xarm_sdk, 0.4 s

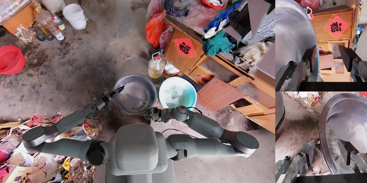R 241 -84 446, 17 71 -69, 86 23 45, 46. L 446 88 515, 60 -78 -17, -1 -21 98, 45. Camera 58 -11 1569, 31 -1 -95, -6 -100 -1
right.set_servo_cartesian([241.5, -83.6, 445.9, 146.6, -34.8, 125.6])
right.set_gripper_position(389)
left.set_servo_cartesian([446.4, 87.9, 515.1, 99.6, -7.8, 36.1])
left.set_gripper_position(373)

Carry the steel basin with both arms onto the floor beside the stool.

right.set_servo_cartesian([241.6, -83.9, 445.9, 146.6, -34.8, 125.6])
right.set_gripper_position(384)
left.set_servo_cartesian([430.7, 104.4, 498.7, 108.8, -14.4, 32.1])
left.set_gripper_position(375)
